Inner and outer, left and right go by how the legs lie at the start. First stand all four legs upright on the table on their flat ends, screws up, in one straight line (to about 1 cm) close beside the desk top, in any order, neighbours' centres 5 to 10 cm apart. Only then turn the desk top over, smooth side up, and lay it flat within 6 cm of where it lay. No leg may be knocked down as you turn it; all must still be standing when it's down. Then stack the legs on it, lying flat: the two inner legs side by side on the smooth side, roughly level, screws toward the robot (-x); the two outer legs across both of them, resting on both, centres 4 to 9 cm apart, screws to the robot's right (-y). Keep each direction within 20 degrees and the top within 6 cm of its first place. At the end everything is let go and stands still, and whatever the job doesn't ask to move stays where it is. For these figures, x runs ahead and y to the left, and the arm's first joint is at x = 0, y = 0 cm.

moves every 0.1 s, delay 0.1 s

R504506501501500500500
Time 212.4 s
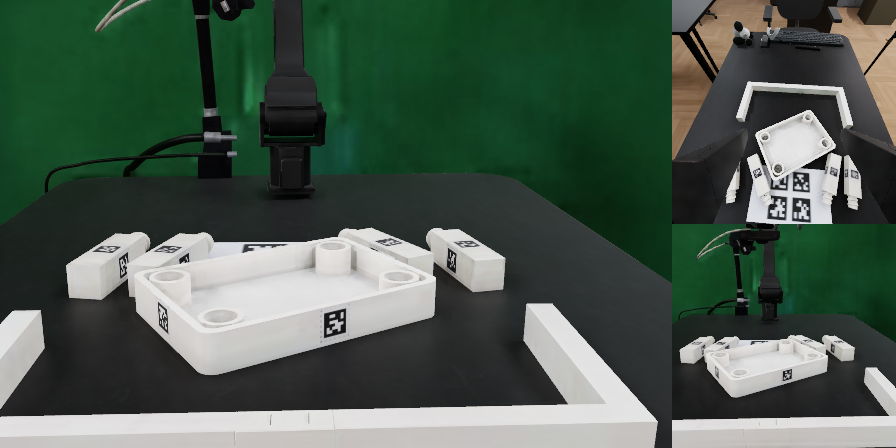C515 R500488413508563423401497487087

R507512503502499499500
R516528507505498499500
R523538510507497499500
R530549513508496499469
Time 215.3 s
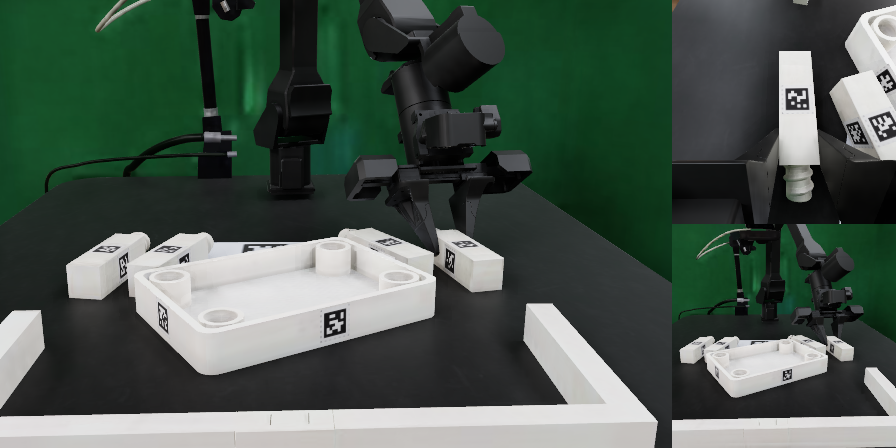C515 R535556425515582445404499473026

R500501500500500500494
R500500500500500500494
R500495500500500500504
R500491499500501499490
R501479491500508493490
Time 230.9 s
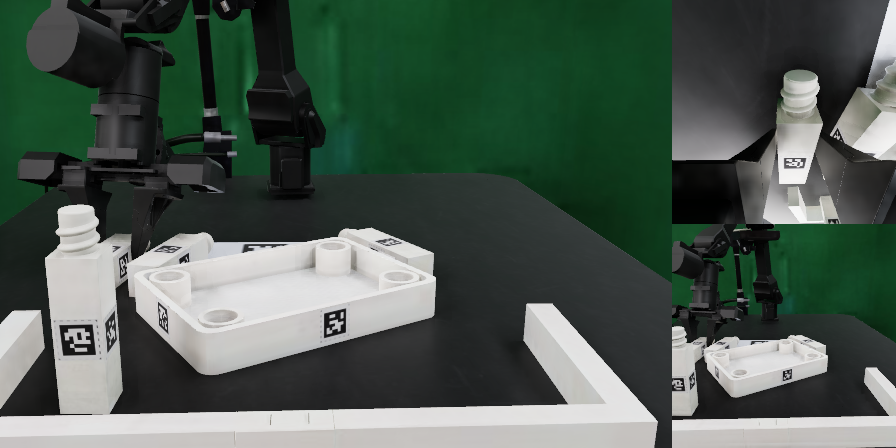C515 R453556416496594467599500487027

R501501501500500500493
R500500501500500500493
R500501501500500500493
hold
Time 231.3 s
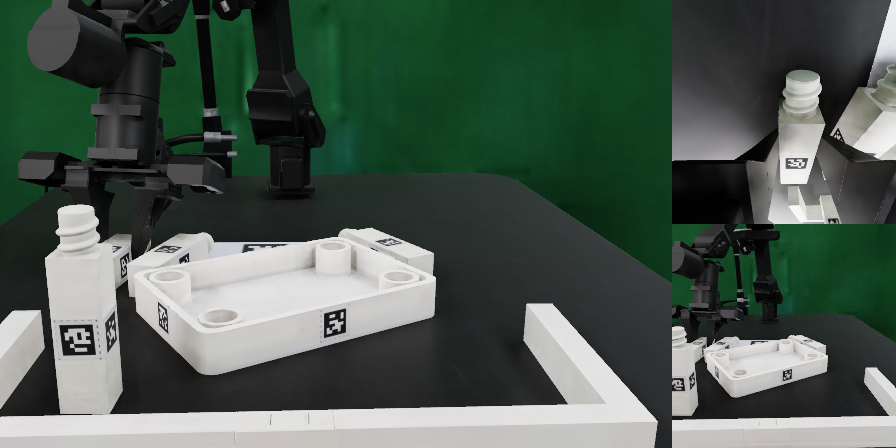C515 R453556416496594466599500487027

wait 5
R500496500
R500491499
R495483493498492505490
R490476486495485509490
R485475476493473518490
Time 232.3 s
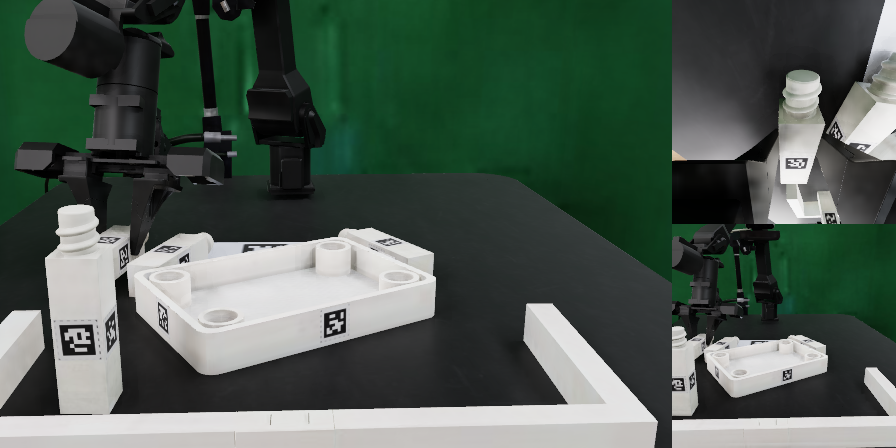C515 R452551414494593464600505497026

R483476470492465524504
R485479467492459529500
R488481466492458532500
R493483466493459534500
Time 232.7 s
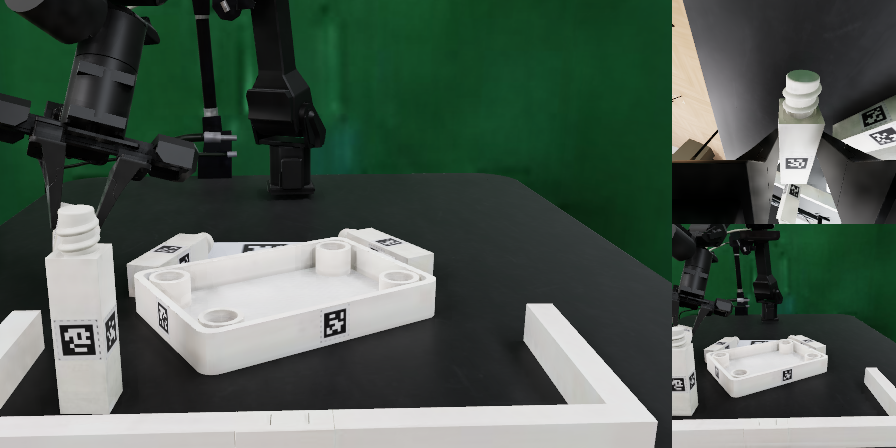C515 R446544402486585449580540545026

R497484468493459535490
R501486470494461536490
R505488471494461537504
R509489472495463538500
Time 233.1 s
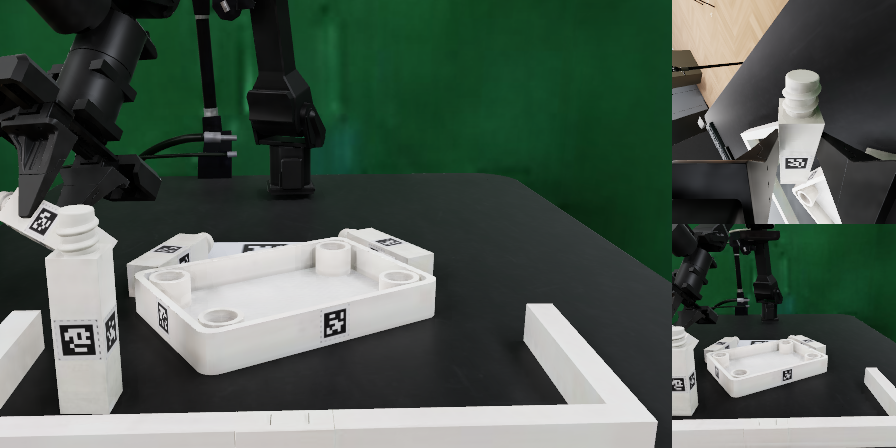C515 R447540390482572433519569570026

R511489473494464539500
R515492475494465541490
R516493476494467542490
R517493476493469543490
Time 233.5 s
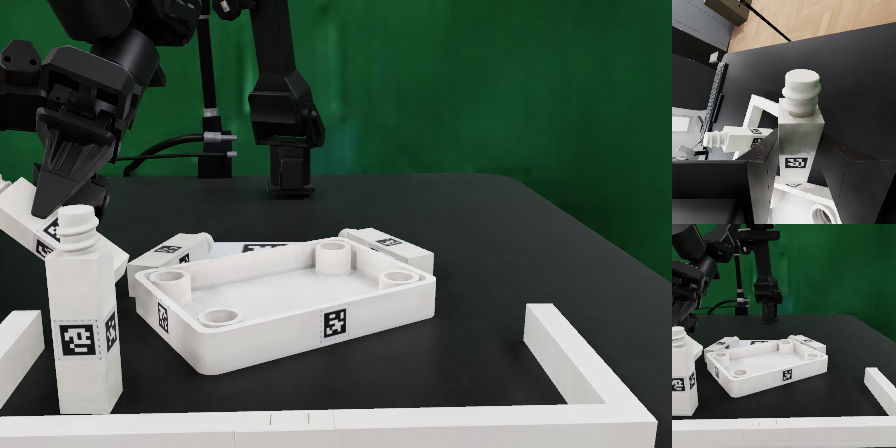C515 R452538380484557419447564555026

R519494476493470543504
R519496478492472543500
R520497479491474543500
R516501483492481535500
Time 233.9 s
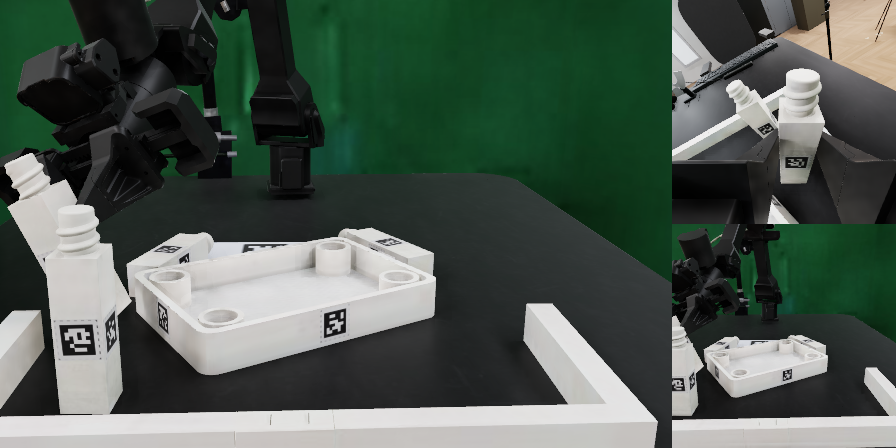C515 R460537371492541409404523518026

R512504487494486526490
R506505493497493514490
R502504497498497505504
hold
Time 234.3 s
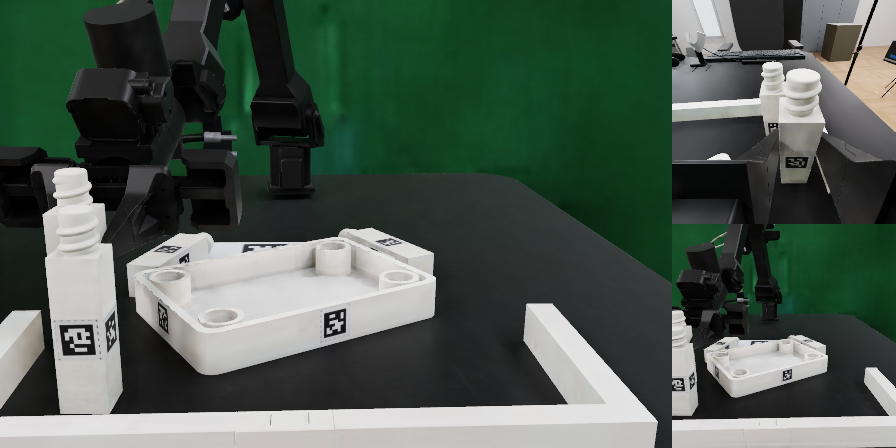C515 R463540368496534406400500504026

hold
R500498499500500500490
R500497499
R500498499
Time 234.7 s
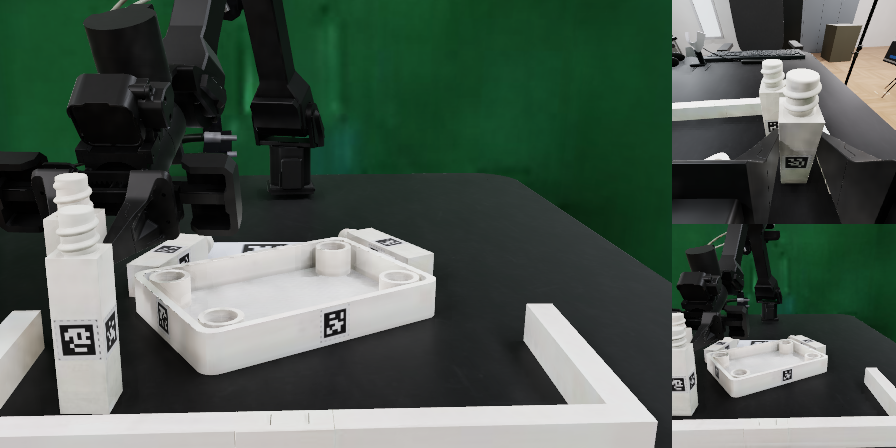C515 R463540368496534406400500504026

R500498500499500501504
hold
hold
R500501500501500500490
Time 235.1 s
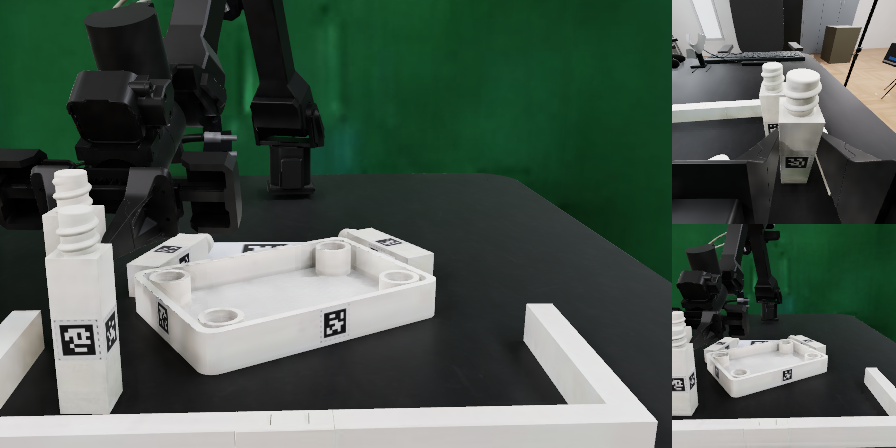C515 R463539368496534406400500504026

hold
R499499500500500500504
hold
hold
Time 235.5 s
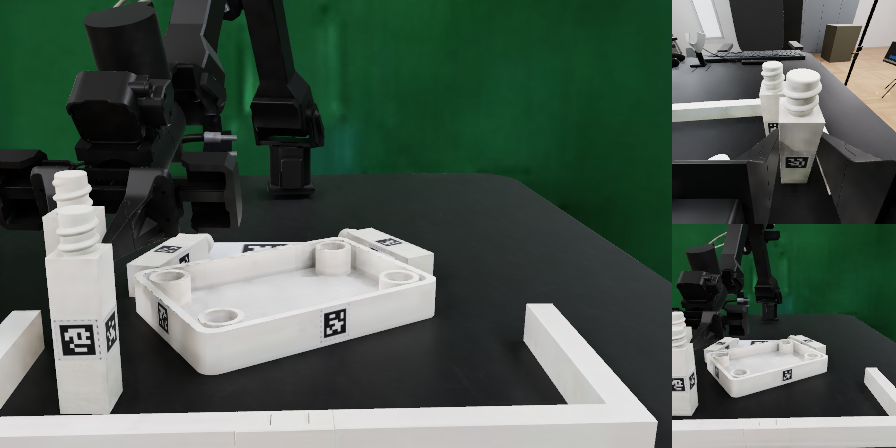C515 R463539367496534406400500504026

R500501500500500500490
hold
R500501500
R500503501500500500504
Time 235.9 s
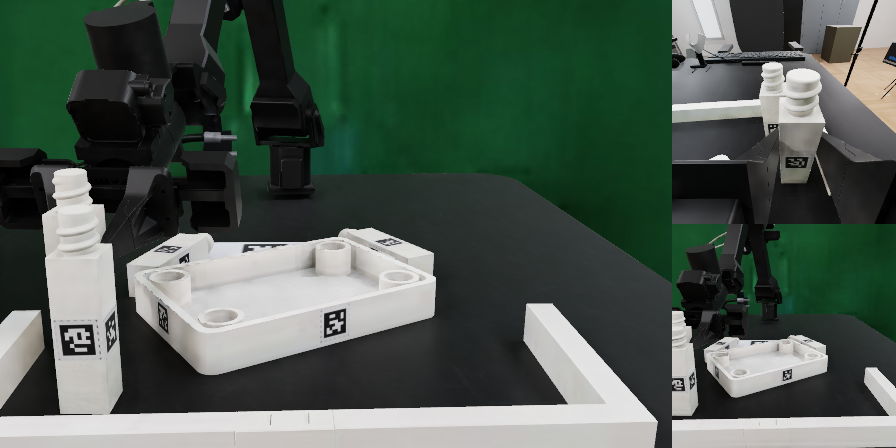C515 R463539367496534406400500504026

R500506501
R501509501
R501507500500500500490
R500505500
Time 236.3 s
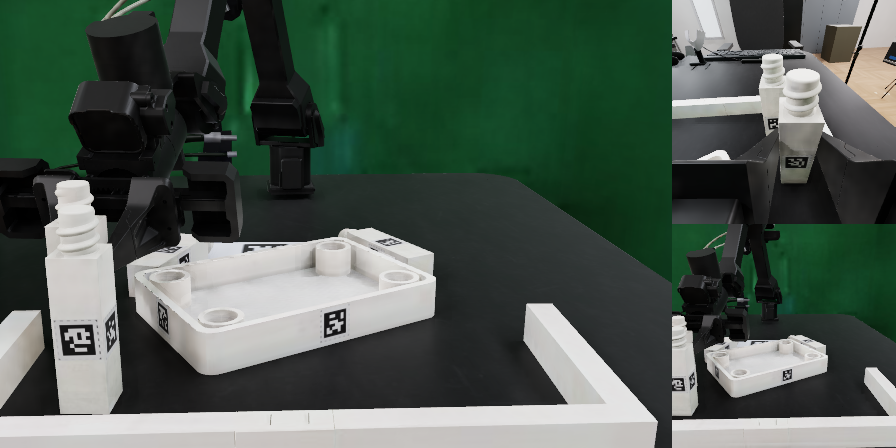C515 R463542368496534406400499504026

R500502500500500500521
R500501500500500500521
R500501500500500500515
hold
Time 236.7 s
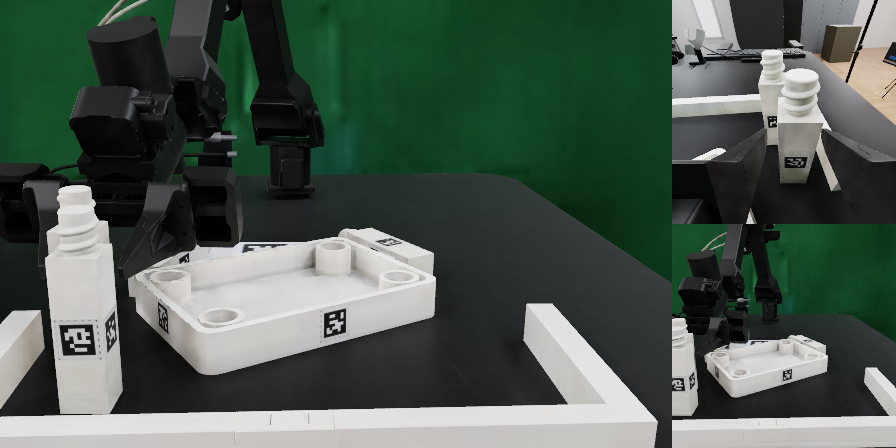C515 R463542368496534406400499504046

hold
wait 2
R500499504
R501497509
R504496521501500500500
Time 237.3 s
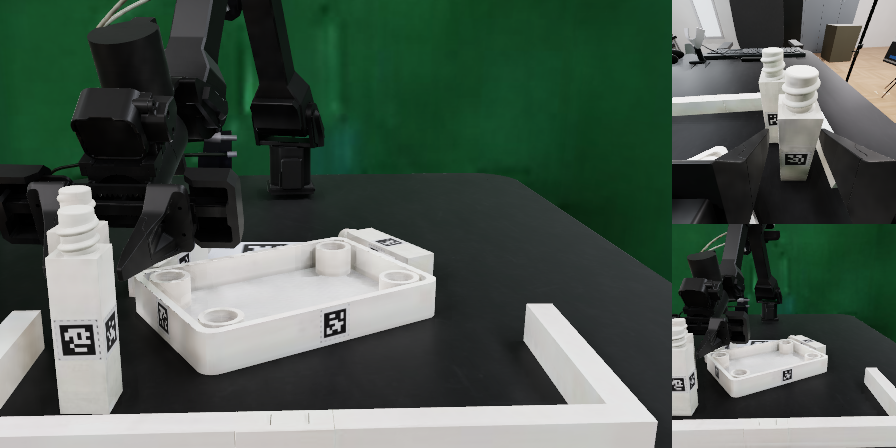C515 R463542369496534406400499504046

R508495531503499500500
R520500540511497500500
R531501544518494499500
R542504548524491500493
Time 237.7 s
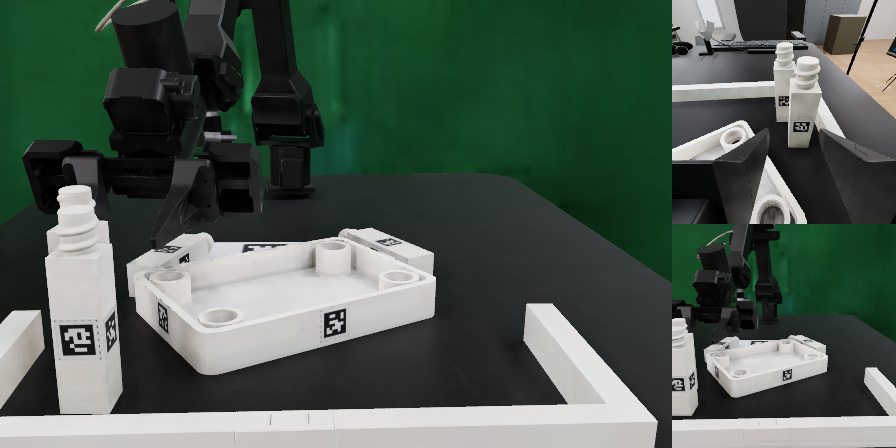C515 R470541384500547411400499500046

R546506550526489501493
R549508552526486503500
R549507552525485504500
R549506551523482505500
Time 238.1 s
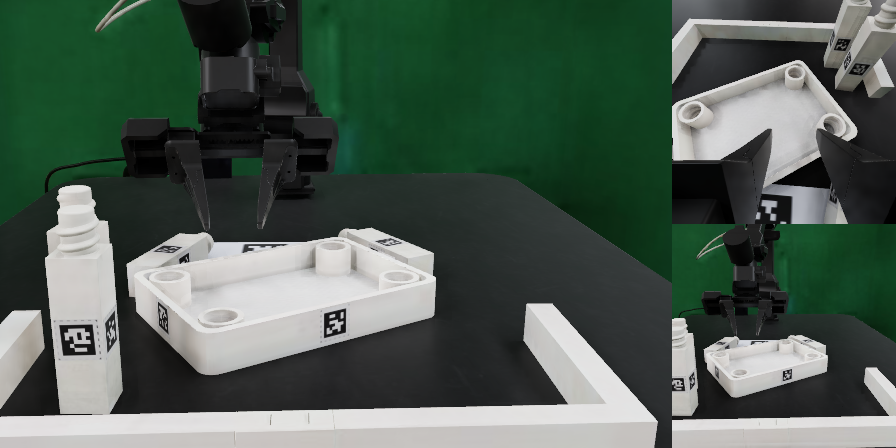C515 R489543405512575435402499481039

R549505551522480506500
R545505548519480506500
R542504544516480507500
R529503531510485505500
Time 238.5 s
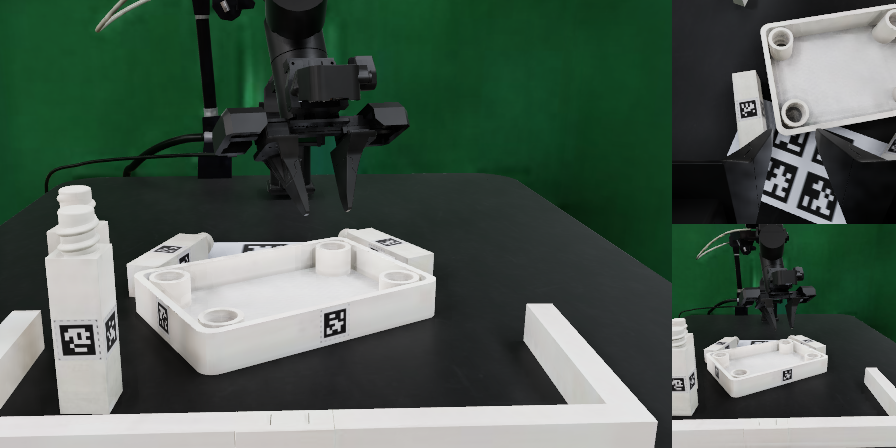C515 R507545425519590462411500454039

R518501519506489503500
R507500508503496501500
R503499502
hold
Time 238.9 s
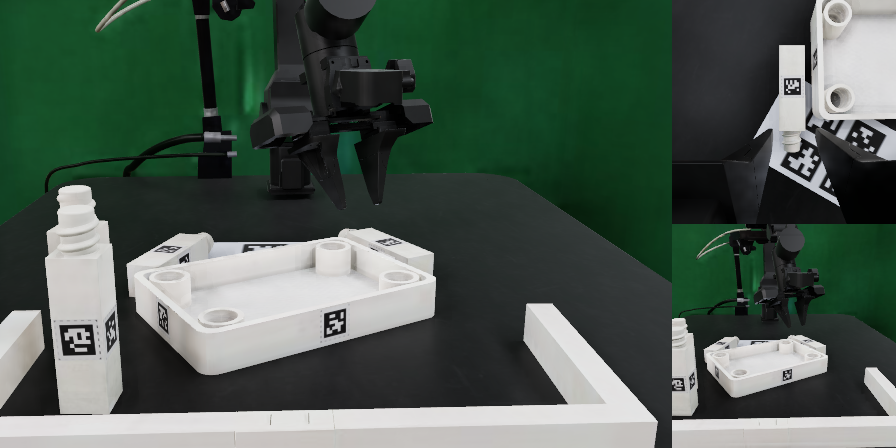C515 R512545430520593469416500446039

hold
hold
R501502499
R501505499
R502512498
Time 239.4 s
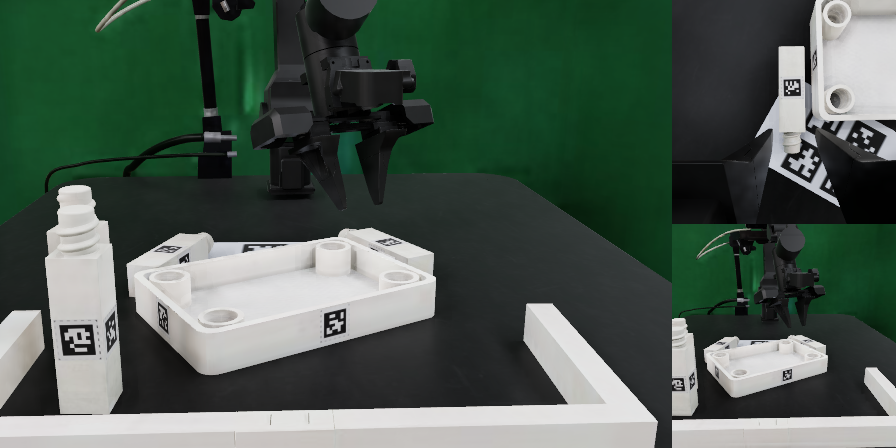C515 R512546430520593469416500446039

R502516496
R502519496
R503519495
R502515497
